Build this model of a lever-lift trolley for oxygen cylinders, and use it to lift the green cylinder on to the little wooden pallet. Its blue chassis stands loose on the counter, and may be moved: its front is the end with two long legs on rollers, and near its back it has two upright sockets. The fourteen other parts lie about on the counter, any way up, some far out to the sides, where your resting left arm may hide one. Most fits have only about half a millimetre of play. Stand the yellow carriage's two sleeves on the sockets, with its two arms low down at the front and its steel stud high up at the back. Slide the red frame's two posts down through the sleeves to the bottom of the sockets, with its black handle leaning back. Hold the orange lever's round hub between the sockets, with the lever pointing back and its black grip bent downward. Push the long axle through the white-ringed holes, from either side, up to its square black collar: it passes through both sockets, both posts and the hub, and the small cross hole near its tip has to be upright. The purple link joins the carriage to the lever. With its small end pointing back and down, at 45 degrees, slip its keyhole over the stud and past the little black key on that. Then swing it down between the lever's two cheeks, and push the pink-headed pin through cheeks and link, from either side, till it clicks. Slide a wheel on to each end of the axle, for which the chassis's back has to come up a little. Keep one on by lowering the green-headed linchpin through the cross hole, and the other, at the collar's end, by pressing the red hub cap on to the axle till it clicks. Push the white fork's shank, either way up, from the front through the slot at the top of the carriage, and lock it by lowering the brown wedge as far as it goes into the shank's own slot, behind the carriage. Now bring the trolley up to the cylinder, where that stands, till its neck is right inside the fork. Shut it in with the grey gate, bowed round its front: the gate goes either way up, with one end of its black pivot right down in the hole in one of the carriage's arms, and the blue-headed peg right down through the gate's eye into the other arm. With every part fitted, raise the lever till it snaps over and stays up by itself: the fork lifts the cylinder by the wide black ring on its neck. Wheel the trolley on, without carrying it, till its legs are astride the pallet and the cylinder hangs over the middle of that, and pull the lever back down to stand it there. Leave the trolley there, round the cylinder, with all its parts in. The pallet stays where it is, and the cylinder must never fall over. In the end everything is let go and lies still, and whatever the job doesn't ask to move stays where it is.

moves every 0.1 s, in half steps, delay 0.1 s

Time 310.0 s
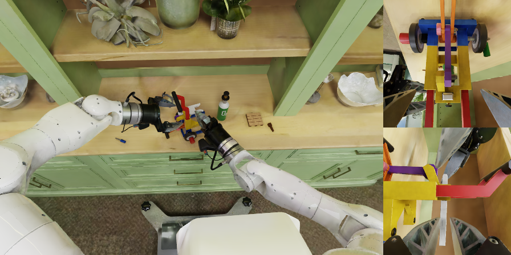C560 R502670363440502580498400501016e609648255 L485672361581550530465500594086e409594272

R552498492484510520513
R562500487480512522507
R561500486480512525500
R562502487480512525500
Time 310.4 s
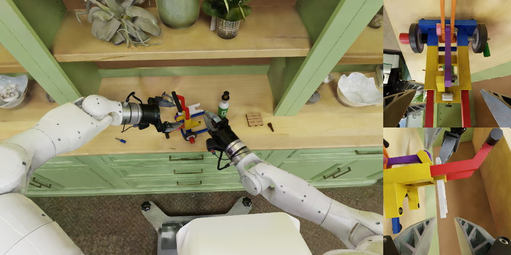C560 R514670362447503585516402514027e613646250 L485672361581550530465500594086e409594272

R562506485478510524500
R562508485480510522500
R561508486481512523500
R561510486480512525500
